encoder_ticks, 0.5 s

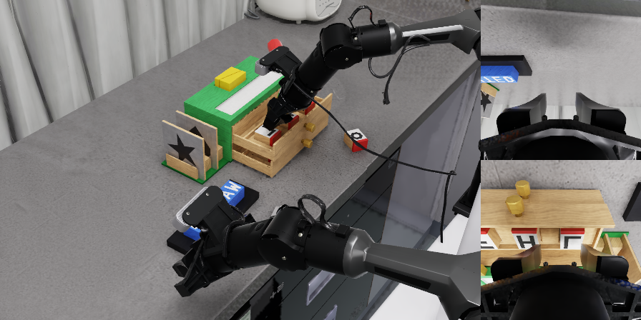R joints 40 102 -87 -18 55 42, 381 -69 109, 50 4 -87, -6 100 1, 53. L joints 9 49 -31 -6 29 8, 256 325 117, 74 6 -67, -8 100 0, 40. Camera -188 752 806, 49 -60 -63, -78 -63 0
2501,3212,1053,1839,2675,2527,53,2147,2606,1695,1975,2377,2138,40

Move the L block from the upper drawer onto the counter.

2529,3232,1009,1827,2707,2556,53,2147,2606,1695,1975,2377,2138,41
